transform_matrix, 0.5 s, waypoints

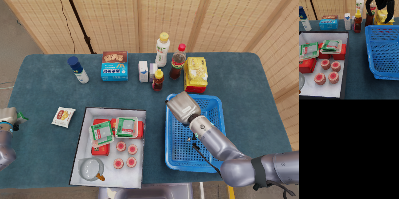R 404 -166 213, -5 13 -99, 87 48 2, 69, tips -22 81 126, -36 138 136, -34 80 85, -48 80 71, -62 79 58. L 492 530 61, -7 16 -99, 96 27 -3, 5, tips -9 95 107, 8 108 136, 19 78 94, 34 77 79, 51 79 68. Camera 199 -22 831, 41 -7 -91, -12 -99 2
right matrix: -0.482 0.875 -0.047 0.404 0.865 0.484 0.132 -0.166 0.138 0.023 -0.990 0.213; gripper: 0.069; thumb: -0.022 0.081 0.126; index: -0.036 0.138 0.136; middle: -0.034 0.080 0.085; ring: -0.048 0.080 0.071; little: -0.062 0.079 0.058
left matrix: -0.265 0.962 -0.071 0.492 0.949 0.273 0.157 0.530 0.171 -0.026 -0.985 0.061; gripper: 0.005; thumb: -0.009 0.095 0.107; index: 0.008 0.108 0.136; middle: 0.019 0.078 0.094; ring: 0.034 0.077 0.079; little: 0.051 0.079 0.068

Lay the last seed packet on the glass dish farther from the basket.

right matrix: -0.363 0.931 -0.046 0.401 0.918 0.366 0.152 -0.189 0.159 0.013 -0.987 0.217; gripper: 0.075; thumb: -0.022 0.082 0.125
left matrix: -0.263 0.963 -0.065 0.494 0.949 0.270 0.160 0.529 0.172 -0.020 -0.985 0.067; gripper: 0.000
